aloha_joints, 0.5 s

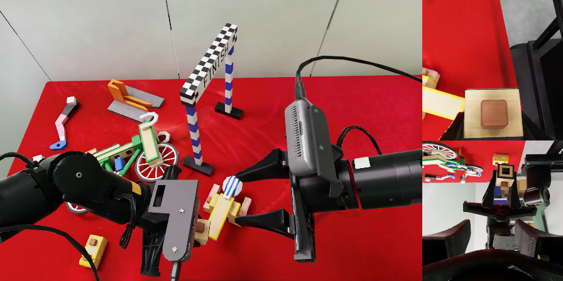R joints 31 62 -46 62 54 -85, 155 -38 312, 7 87 -48, -100 8 -1, 56. L joints -38 76 -47 -42 54 80, 140 42 206, -12 -56 -82, -99 14 5, 31. Camera 13 -3 693, 52 3 -85, -1 -100 -4
[-0.668, 1.331, -0.828, -0.739, 0.936, 1.393, 0.31, 0.545, 1.083, -0.803, 1.080, 0.940, -1.483, 0.56]

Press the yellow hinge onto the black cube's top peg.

[-0.597, 1.255, -0.880, -0.978, 0.925, 1.520, 0.00, 0.589, 1.086, -0.793, 1.099, 0.882, -1.523, 0.55]
